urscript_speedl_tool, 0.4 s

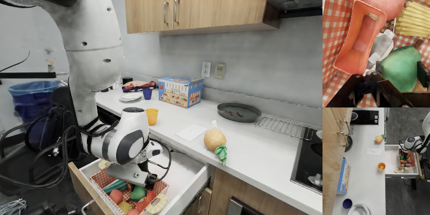R -84 531 454, 1 100 0, -94 1 34, 56. Camera 616, 0 37 93, 100 0 0

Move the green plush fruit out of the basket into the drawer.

speedl(in_tool([-0.004, 0.000, -0.174, 0.00, 0.00, 0.00]), a=5)
rq_move(210)
